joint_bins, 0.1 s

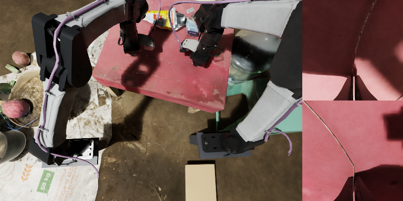R joints 12 120 81 -55 0 -42, 352 -235 22, -9 -2 -100, 81 -58 -6, 2. L joints -31 149 129 -74 1 53, 414 57 20, -5 1 -100, -99 -10 5, 1. Camera 56 1 563, 23 -3 -97, -5 -100 2

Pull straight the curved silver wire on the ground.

128 127 126 129 129 123 0 129 129 130 127 127 132 0
